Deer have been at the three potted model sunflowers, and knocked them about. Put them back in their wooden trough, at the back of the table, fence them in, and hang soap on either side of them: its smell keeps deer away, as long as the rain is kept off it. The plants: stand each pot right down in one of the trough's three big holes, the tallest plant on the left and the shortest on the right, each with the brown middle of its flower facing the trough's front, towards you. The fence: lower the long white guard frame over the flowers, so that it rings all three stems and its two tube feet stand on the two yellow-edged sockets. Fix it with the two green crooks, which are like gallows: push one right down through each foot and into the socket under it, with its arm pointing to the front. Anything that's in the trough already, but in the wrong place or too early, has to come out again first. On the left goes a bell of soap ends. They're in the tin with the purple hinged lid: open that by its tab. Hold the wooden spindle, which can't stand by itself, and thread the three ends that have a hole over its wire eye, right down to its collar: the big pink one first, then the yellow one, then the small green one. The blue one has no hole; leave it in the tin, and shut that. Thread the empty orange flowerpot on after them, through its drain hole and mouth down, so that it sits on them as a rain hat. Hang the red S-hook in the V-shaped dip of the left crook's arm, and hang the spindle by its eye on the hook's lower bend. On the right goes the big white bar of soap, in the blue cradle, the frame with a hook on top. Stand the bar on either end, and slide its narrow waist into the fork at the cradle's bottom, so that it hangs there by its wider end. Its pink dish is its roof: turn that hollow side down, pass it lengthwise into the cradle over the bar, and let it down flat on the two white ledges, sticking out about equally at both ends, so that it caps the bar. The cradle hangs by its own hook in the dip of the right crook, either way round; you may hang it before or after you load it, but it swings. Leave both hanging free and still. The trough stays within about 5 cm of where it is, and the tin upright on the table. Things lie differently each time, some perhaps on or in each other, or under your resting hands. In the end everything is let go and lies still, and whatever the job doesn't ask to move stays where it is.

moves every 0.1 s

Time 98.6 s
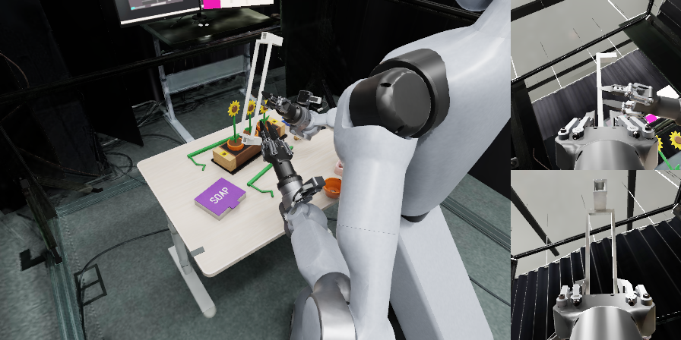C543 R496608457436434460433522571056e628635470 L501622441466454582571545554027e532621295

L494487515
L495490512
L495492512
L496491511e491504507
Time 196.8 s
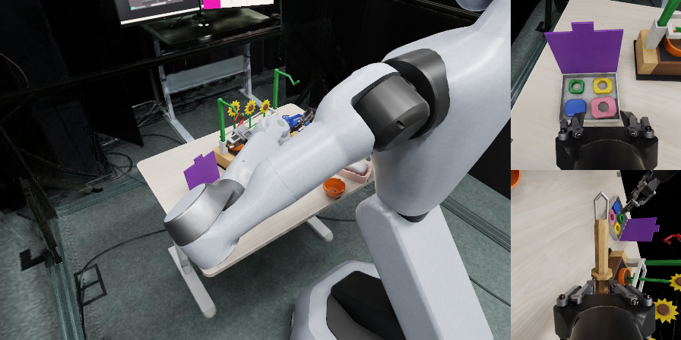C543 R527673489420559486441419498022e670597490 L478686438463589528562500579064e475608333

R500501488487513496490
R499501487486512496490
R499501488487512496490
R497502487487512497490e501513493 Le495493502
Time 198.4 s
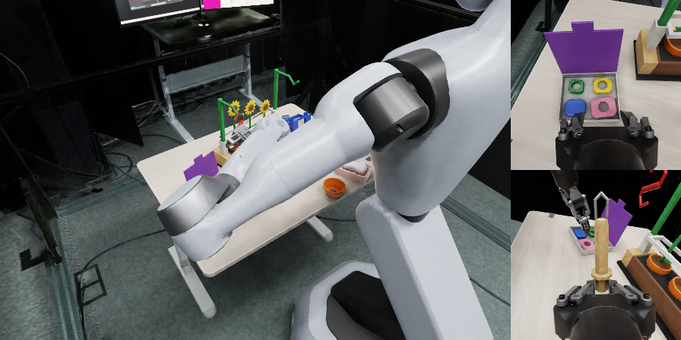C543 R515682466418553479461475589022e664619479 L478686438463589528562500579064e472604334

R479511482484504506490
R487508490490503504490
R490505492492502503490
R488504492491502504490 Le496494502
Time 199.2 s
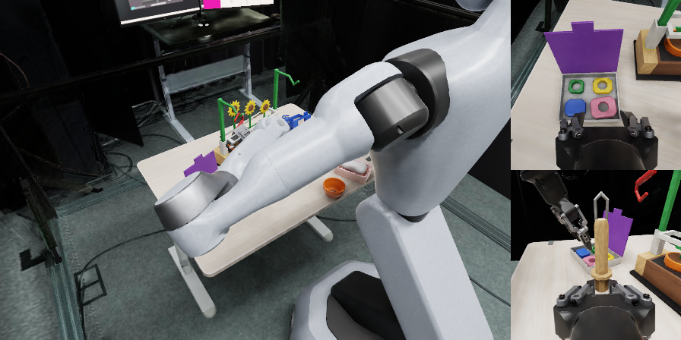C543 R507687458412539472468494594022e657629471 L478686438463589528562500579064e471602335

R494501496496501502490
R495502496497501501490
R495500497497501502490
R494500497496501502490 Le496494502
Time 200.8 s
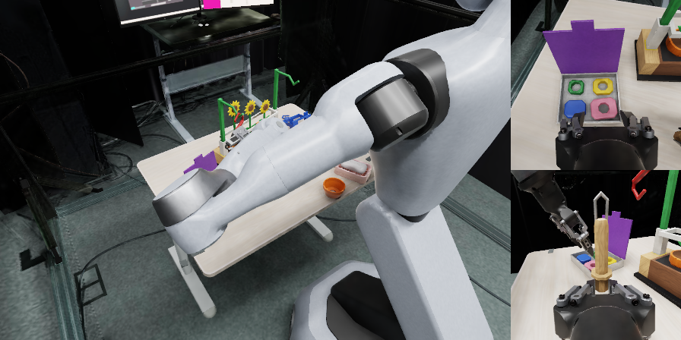C543 R504688455411534471470501595022e655632469 L477688438463588529561500579064e471602336

L501509501
L501509501501500500500
L500508501
L500509500
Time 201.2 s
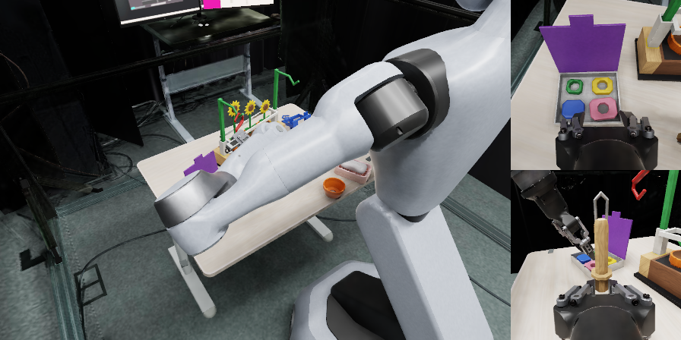C543 R504688455411534471470501595022e655632469 L476691439463588530561499579064e471603336

L500507501
L501507501
L500507501
L500508501e498500504
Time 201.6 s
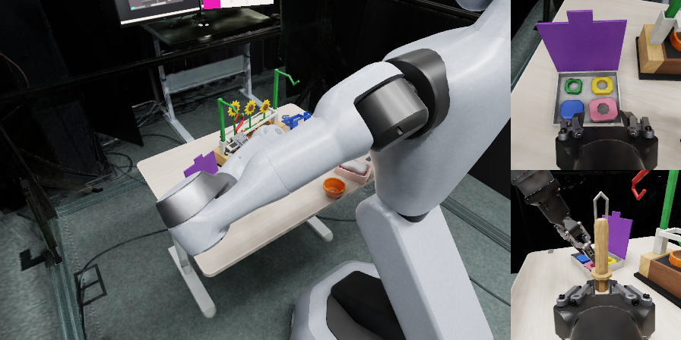C543 R504688455411534471470501595022e655632469 L476693439463588529561499579064e471603337

L500508501e498500505
L499507502
L499507502
L499507502
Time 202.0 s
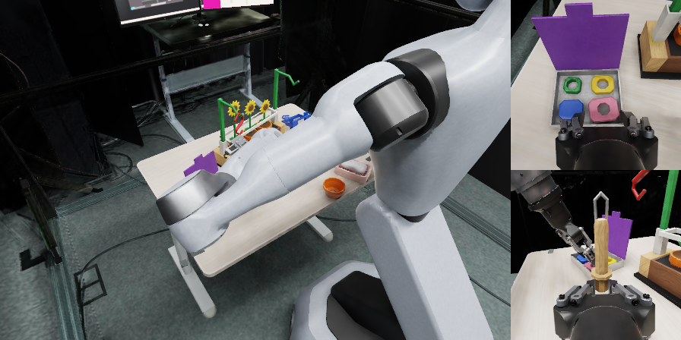C543 R504688455411534471470501595022e655632469 L475696440463588529561499579064e471604338

L499507502
L499507502
L499508502
L500506501
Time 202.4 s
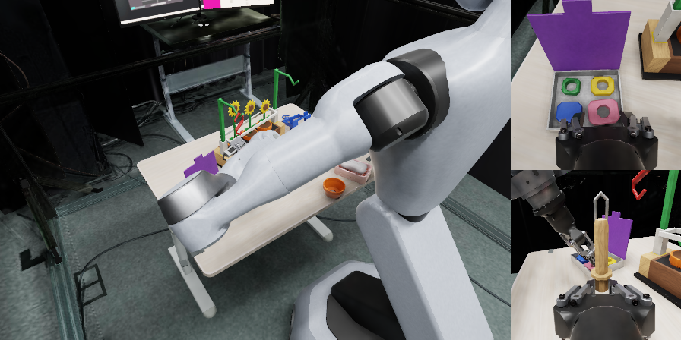C543 R504688455411534471470501595022e655632469 L474698441463588530561499579064e471604339

L500506501
L499507502
L499508501
L500506500
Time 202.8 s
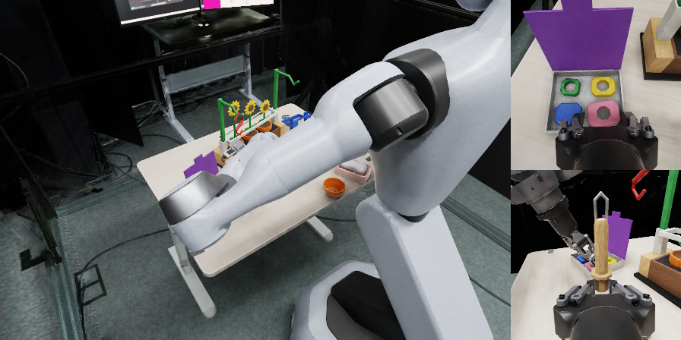C543 R504688455411534471470501595022e655632469 L473700441463588530561499579064e472605339

L502503500
L502502500
L502501500
L502501500
L502501500
L502501500
L502501500
L502501500
L502501500
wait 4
L500500500500500500494
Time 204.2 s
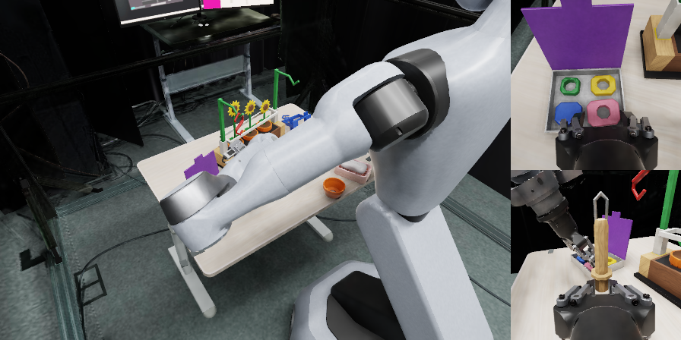C543 R504688455411534471470501595022e655632469 L474701441463588529561499579063e472606339

L500500500500500500494
L500500500500500500488
L500500500500500501488
L500500500500500501488
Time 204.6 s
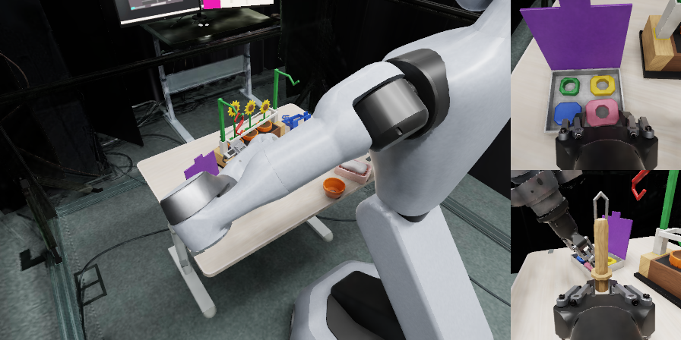C543 R504688455411534471470501595022e655632469 L474701442463588530562500579059e472606340

L500500499500500500494
L500500499500500500494
L500500499500500500494
L499500499500500500504
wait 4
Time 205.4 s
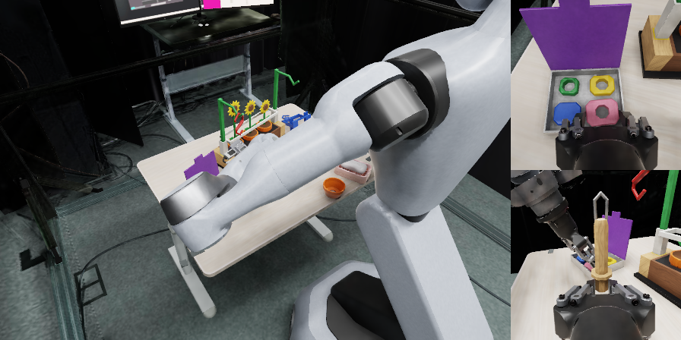C543 R504688456411534471470501595022e655632469 L474701442463588530562499579059e472606339

hold
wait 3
L500487500
L501474500
L501460505501501500500
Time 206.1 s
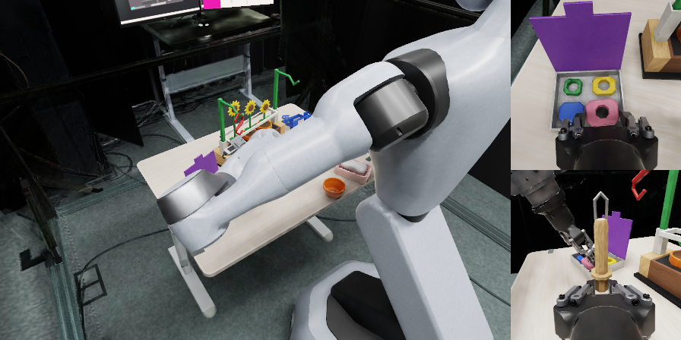C543 R504688456411534471470501595022e655632469 L475695440463589529562500579059e471603338

L503455506501502500500
L508448508502505501500
L515444508502508501500
L519442508501509500500
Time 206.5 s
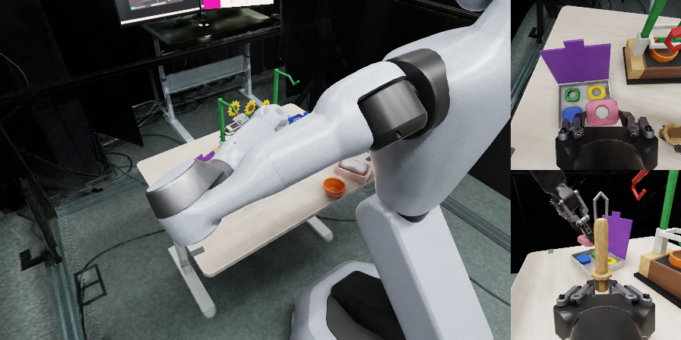C543 R504688456411534471470501595022e655632469 L480676441466589531568500573059e468597337

L519442509501509500500
L521443510502511501500
L524445509502512501500
L529449509502514501500
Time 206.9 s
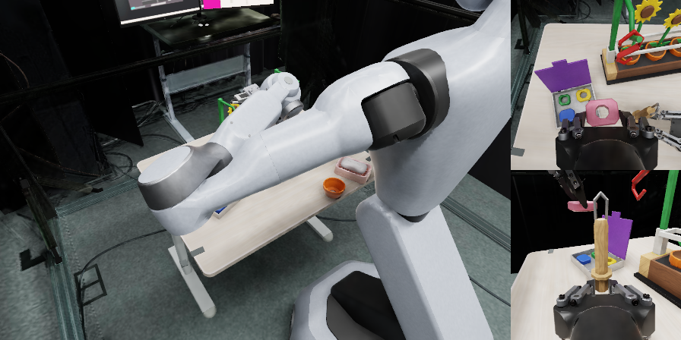C543 R504688456411534471470501595022e655632469 L490655443472589536579500561059e466592339

L532452510502516501500
L531469509501515500500e492486514
L525483509502512500500e493486512
L519493505501509501500
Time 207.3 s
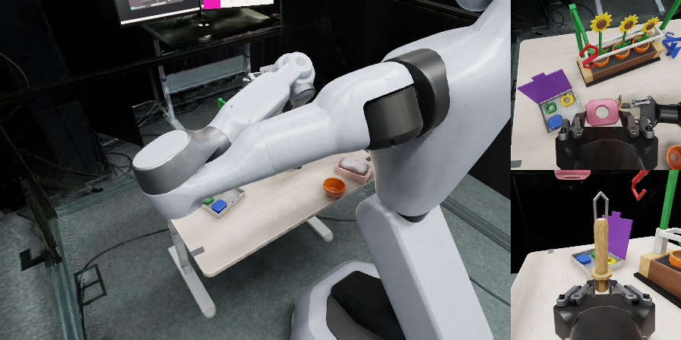C543 R504688456411534471470501595022e655632469 L501645445479589541589499546059e463588343

L515495503500507501500
L510497503500505500500e496489507
L508500503500504500500e495485504
L506501502500503501500
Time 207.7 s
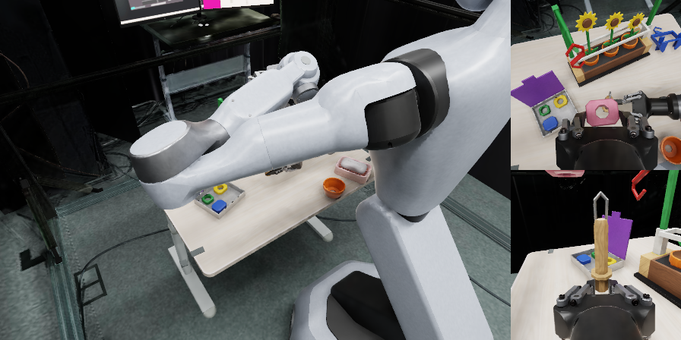C543 R504688456411534471470501595022e655632469 L506645446483589542592500538059e462584345

L507501503501503500500
L507501503501503500500e497490503
L506503501500503500500e496487504
L505501502500503501500
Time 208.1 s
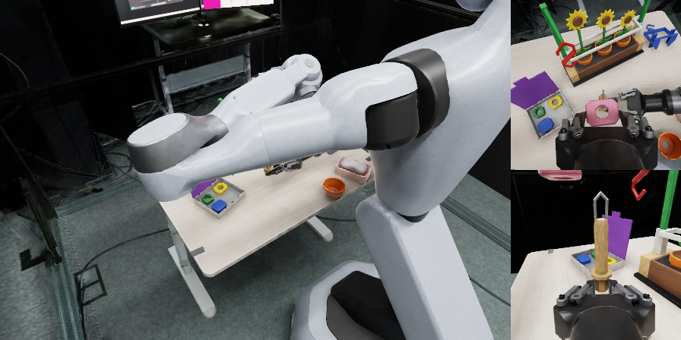C543 R504688456411534471470501595022e655632469 L509646446485589543594499534059e461581347

L504501502500503501500
L503500502
L501499502e498493501
L501498502e498493501
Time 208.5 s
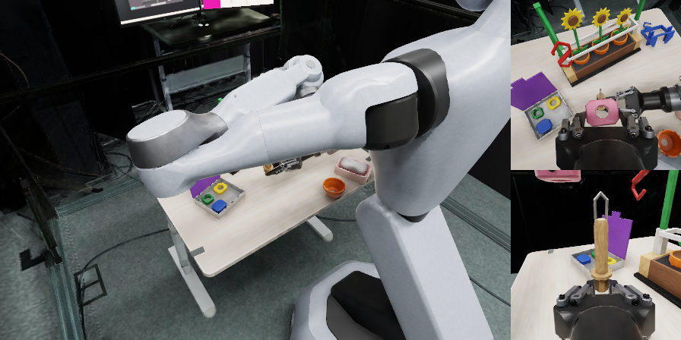C543 R504688456411534471470501595022e655632469 L510647446486589543595500532059e461580348

L499498502
hold
hold
L500499501
L500499501
L500499501
L499498501
L499498501
L500499501
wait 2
L496501513501501500500
L491503524501503499500
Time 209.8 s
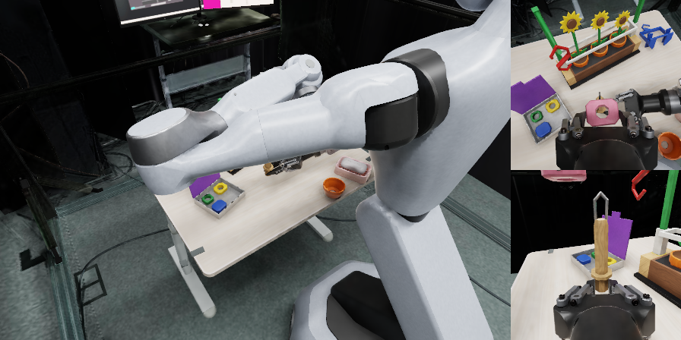C543 R504688456411534471470501595022e655632469 L510647449487589544595499530059e460580349

L488506527501504499500
L487508527501503500500e498494512
L493512515e498493510
L496515504
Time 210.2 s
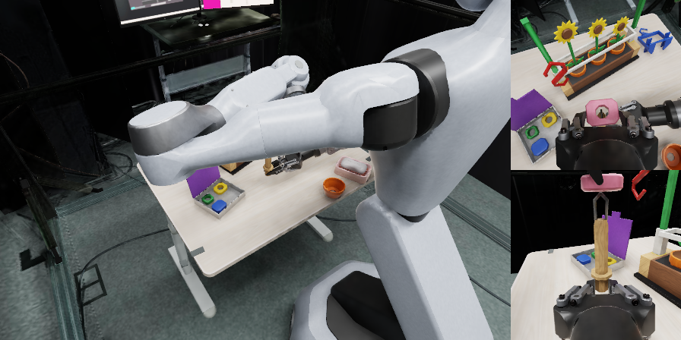C543 R504688456411534471470501595022e655632469 L506650458489588545596499527059e460579353

L500517500
L501519499
L500520499
L501520499e499499504
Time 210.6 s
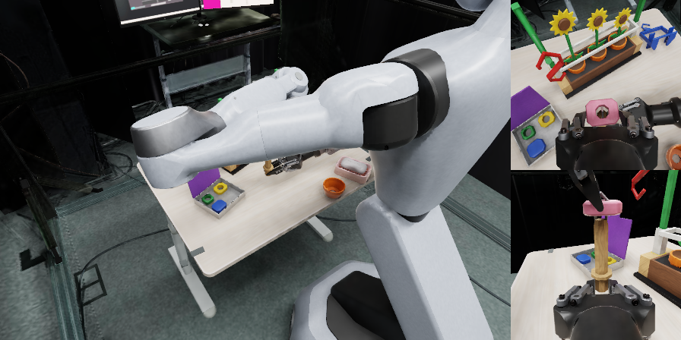C543 R504688456411534471470501595022e655632469 L506657458489588545596499527059e460581353

L501521499e499498505
L499521499
L499522499
L501524499
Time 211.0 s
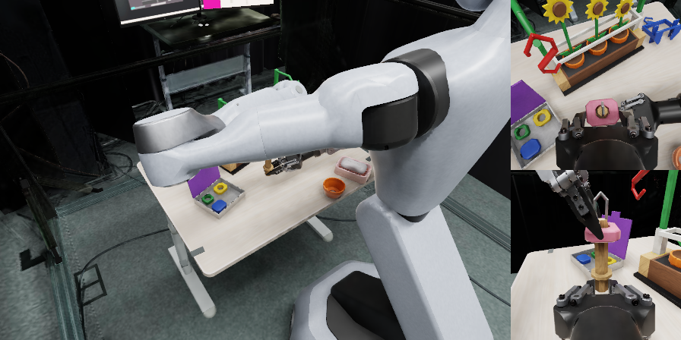C543 R504688456411534471470501595022e655632469 L506666458489588546596499527059e460582354

L501523499
L501520499
L500516499
L500510499
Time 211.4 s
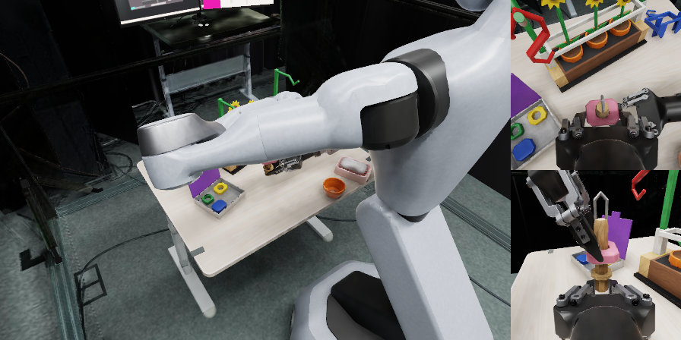C543 R504688456410534471470501595022e655632469 L506673457489588545596499527059e461584355

L500508499
L501508500
L501509500e499498505
L501509500e499498505
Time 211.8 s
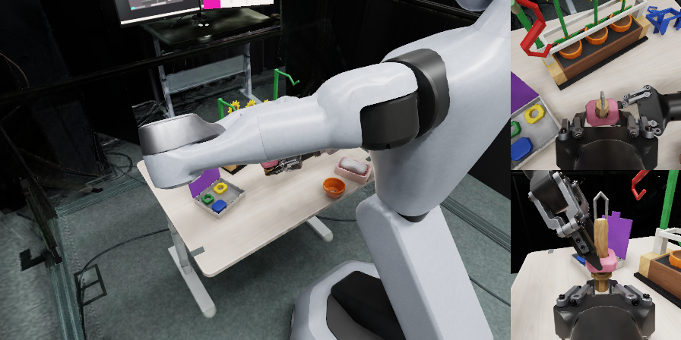C543 R504688456411534471470501595022e655632469 L507676457489589545596498527059e461585356

L499508501
L499507500
L500506499
L501503500
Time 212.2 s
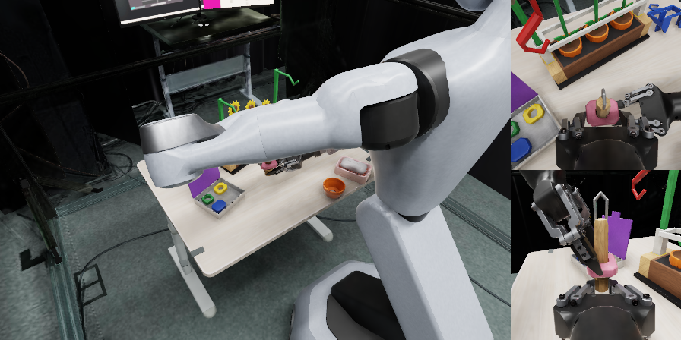C543 R504688456411534471470501595022e655632469 L506678457489589545596499527059e461585356

hold
hold
hold
hold
L500501500500500500516
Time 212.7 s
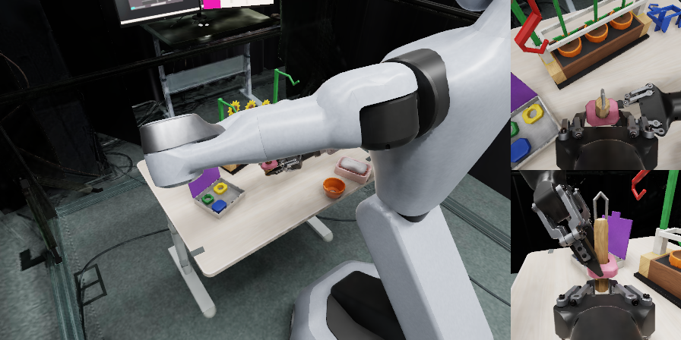C543 R504688456411534471470501595022e655632469 L507678457489589545596499527059e461585357

L500500500500500500516
L500500500500500500512
hold
hold
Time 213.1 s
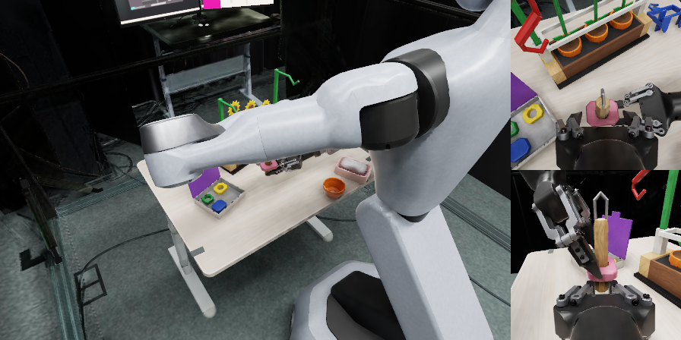C543 R504688456411534471470501595022e655632469 L507678457489589545596499527073e461585357

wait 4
L501491495
L503481491
L501464492502500501500
L500454494504500502500
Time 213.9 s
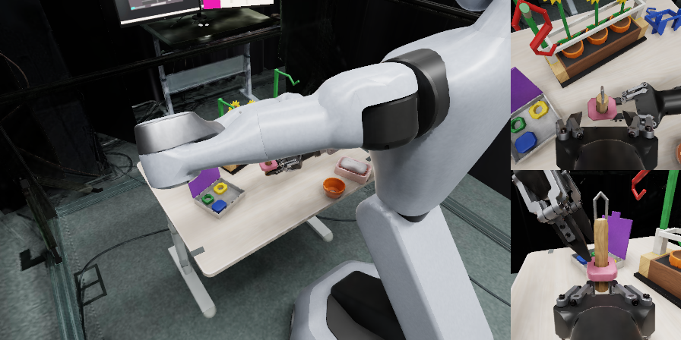C543 R504688456411534471470501595022e655632469 L507669454488588546596499527073e460582353

L495447507508501503500
L492444519510501504500
L489443524511500505500
L488444524511500506500
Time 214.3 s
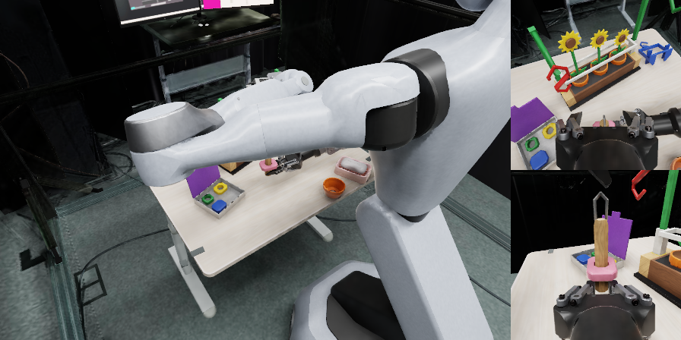C543 R504688456411534471470501595022e655632469 L504648461483581557596501527073e460576349

L488445523511500506500
L488444524511500506500
L488444524511500505500
L488444524511500505500e499495501
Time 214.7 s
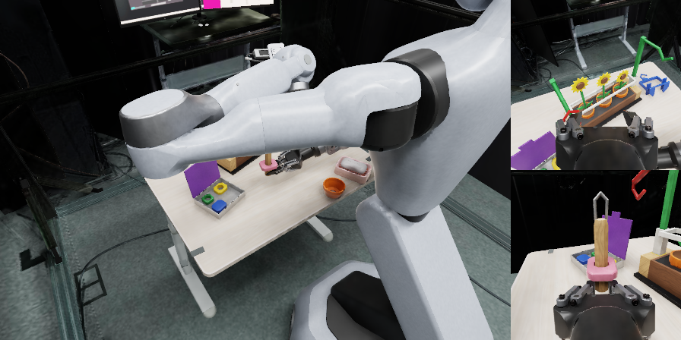C543 R504688456411534471470501595022e655632469 L499626470478570568596504527073e459572350

L487444522510500506500e499495502
L487444522510500506500
L486443521511500505500
L486443519511499505500
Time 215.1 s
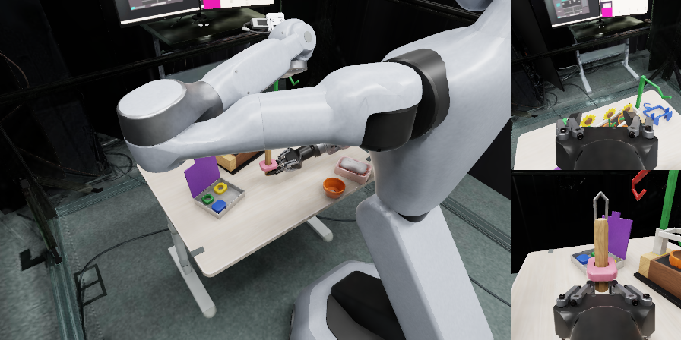C543 R504688456411534471470501595022e655632469 L494604479473557577596507528073e459569351

L484443516510498506500
L484442515510499506500
L483441511510498506500
L480441506509497506500
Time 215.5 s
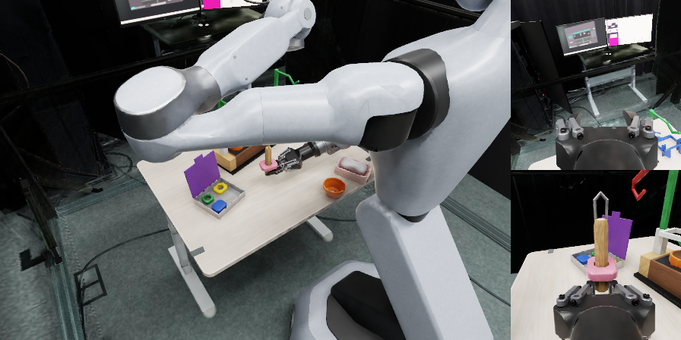C543 R504688456411534471470501595022e655632469 L488581484467544584594510531073e459565351

L477444497507496505500
L473446489506494505500
L473472481502493502500
L475499477497493499500e504492476
